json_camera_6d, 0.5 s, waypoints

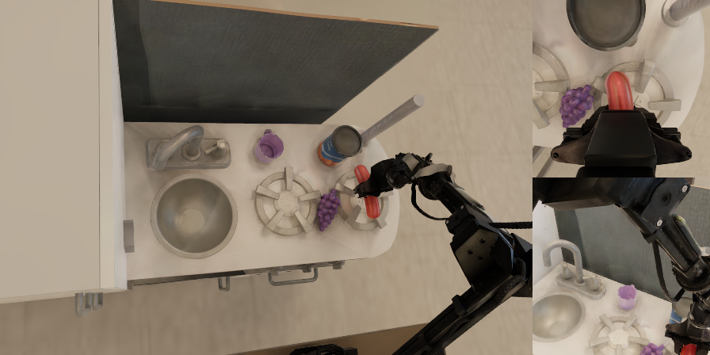R 201 24 804, -29 24 93, 92 -20 34, 26. Camera 765, 29 -26 -92
{"arm": {"position": [0.201, 0.024, 0.804], "rotation": [-0.266, -0.950, 0.166, 0.920, -0.199, 0.337], "gripper": 0.026}}

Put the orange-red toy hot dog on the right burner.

{"arm": {"position": [0.212, 0.031, 0.828], "rotation": [-0.267, -0.947, 0.176, 0.920, -0.197, 0.338], "gripper": 0.000}}
